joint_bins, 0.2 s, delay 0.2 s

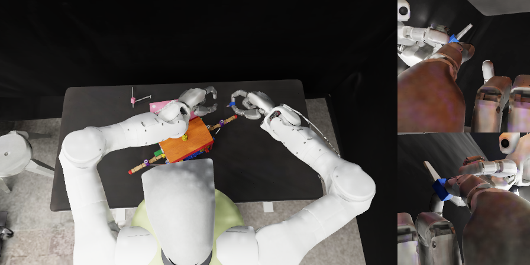R joints 91 -62 -22 89 -53 -11 22, 518 -182 242, 14 84 -52, -99 8 -14, 11, tips -37 -83 195, -35 -100 194, -20 -74 103, 1 -77 96, 20 -84 87. L joints 101 -21 -28 86 -47 -27 -16, 531 -114 242, 13 -73 -67, 99 7 12, 21, tips -44 78 197, -41 106 197, -20 74 102, 0 76 96, 18 82 86. Camera 58 -20 1217, 33 -2 -94, -3 -100 1

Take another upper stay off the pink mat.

130 129 128 130 123 130 126 0 128 128 128 128 128 128 128 128 128 128 128 128 128 128 128 127 123 128 132 129 124 126 62 128 128 128 128 128 128 128 128 128 128 128 128 128 128 128
